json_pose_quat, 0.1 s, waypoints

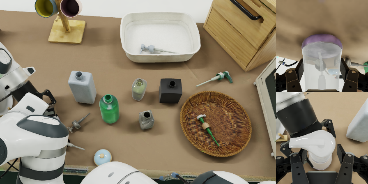R 342 325 137, 65 13 -75, 23 -97 3, 63. L 338 324 42, -47 -51 -72, 74 -67 0, 69. Camera -3 1 851, 52 -1 -86, 4 -100 4
{"right": {"position": [0.342, 0.325, 0.137], "rotation": [0.028, -0.928, -0.115, -0.353], "gripper": 0.063}, "left": {"position": [0.338, 0.324, 0.042], "rotation": [0.151, 0.848, 0.375, -0.342], "gripper": 0.069}}

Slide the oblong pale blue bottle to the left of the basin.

{"right": {"position": [0.327, 0.319, 0.162], "rotation": [0.032, -0.931, -0.099, -0.349], "gripper": 0.073}, "left": {"position": [0.340, 0.322, 0.042], "rotation": [0.152, 0.847, 0.377, -0.342], "gripper": 0.029}}
